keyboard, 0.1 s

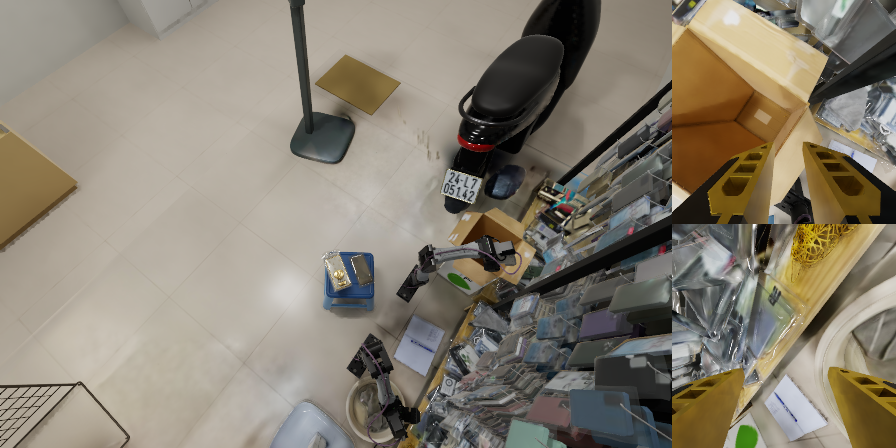R 329 1750 -168, 60 77 -22, -80 60 -4, 84. L 737 1495 478, 48 88 -5, -9 -1 -100, 28. Camera 1801, 0 91 42, 100 0 0

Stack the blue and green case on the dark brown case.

R> x1
